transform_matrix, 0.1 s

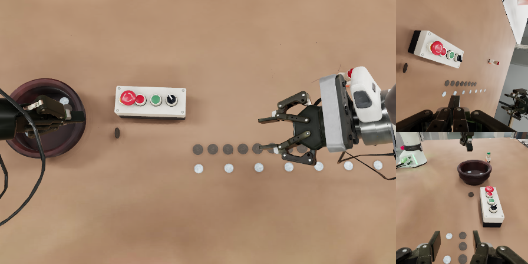R 389 -258 234, -3 82 -57, 100 4 -1, 50. L 415 117 235, 18 -79 -58, 30 -52 80, 2. Camera 267 -113 892, 18 -2 -98, 2 -100 2
right matrix: -0.014 0.999 -0.034 0.389 0.574 0.036 0.818 -0.258 0.818 -0.008 -0.575 0.234; gripper: 0.050
left matrix: 0.938 0.296 0.180 0.415 0.316 -0.522 -0.792 0.117 -0.140 0.800 -0.584 0.235; gripper: 0.002

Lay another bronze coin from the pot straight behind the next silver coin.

right matrix: -0.013 1.000 -0.026 0.402 0.461 0.029 0.887 -0.225 0.887 0.000 -0.461 0.239
left matrix: 0.960 0.222 0.173 0.415 0.256 -0.439 -0.861 0.084 -0.115 0.871 -0.478 0.243; gripper: 0.000
